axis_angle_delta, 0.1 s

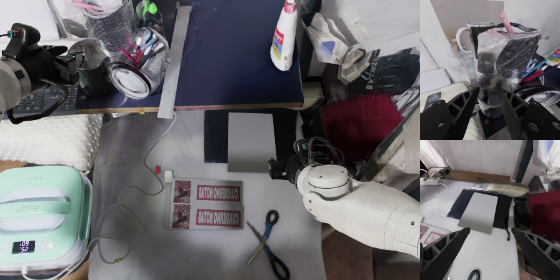R 509 -199 162, 65 16 -74, 24 -97 1, 82. L 583 285 474, 79 -30 -53, -35 -94 1, 34. Camera 102 -8 1051, 46 1 -89, 3 -100 0

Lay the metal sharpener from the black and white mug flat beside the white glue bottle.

right position: 0.0 0.0 0.0; rotation: -0.67 -0.68 0.30 0.1; gripper: 8.2
left position: 1.0 0.1 -0.4; rotation: 0.56 -0.49 -0.67 0.3; gripper: 3.4
